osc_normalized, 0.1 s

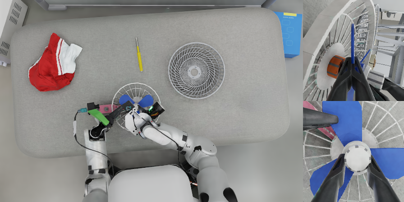R 290 28 106, 50 25 -83, 58 -81 10, 21. L 307 80 82, 62 -71 -33, 22 -25 94, 2. Camera 259 -16 1167, 5 -1 -100, -12 -99 1

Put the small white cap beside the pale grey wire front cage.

[-0.007, -0.002, 0.016, 0.001, 0.003, -0.033, 0.50, 0.003, 0.002, 0.002, 0.000, 0.000, 0.000, 1.00]
